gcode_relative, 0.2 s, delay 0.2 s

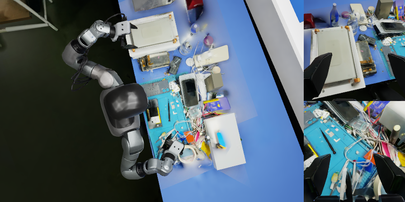R 180 -216 147, 57 50 -65, 64 -77 -3, 62. L 155 286 272, 77 -29 -57, -34 -94 3, 82. Camera 122 -50 1225, 1 5 -100, 94 -34 -1

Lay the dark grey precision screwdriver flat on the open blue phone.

T1 G91 G1 X2.7 Y24.2 Z-22.4 A-2.1 B1.7 C7.5 S41.7
